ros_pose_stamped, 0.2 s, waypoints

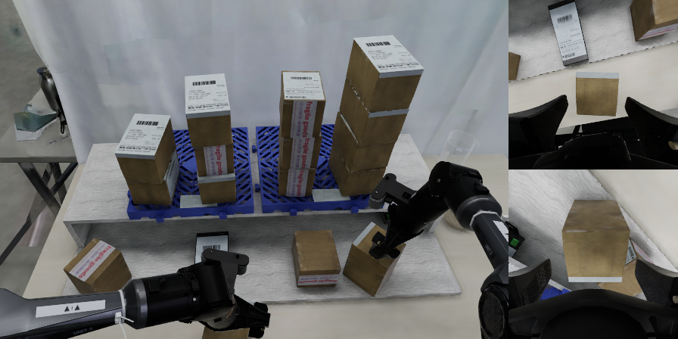R 310 -293 180, 18 18 -97, -71 70 0, 99. L 152 46 163, 24 -5 -97, -22 -98 -1, 98. Camera -131 0 828, 71 -1 -71, -2 -100 0
right_pose: {position: {x: 0.3097, y: -0.2930, z: 0.1795}, orientation: {x: -0.384, y: 0.915, z: 0.047, w: 0.116}}
right_gripper: {position: 0.0990}
left_pose: {position: {x: 0.1519, y: 0.0459, z: 0.1630}, orientation: {x: 0.986, y: -0.111, z: 0.124, w: 0.009}}
left_gripper: {position: 0.0984}

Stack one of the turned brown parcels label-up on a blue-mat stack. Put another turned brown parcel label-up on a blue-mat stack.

right_pose: {position: {x: 0.3095, y: -0.2918, z: 0.1768}, orientation: {x: -0.384, y: 0.915, z: 0.048, w: 0.113}}
right_gripper: {position: 0.0994}
left_pose: {position: {x: 0.1519, y: 0.0460, z: 0.1609}, orientation: {x: 0.986, y: -0.111, z: 0.122, w: 0.011}}
left_gripper: {position: 0.0998}
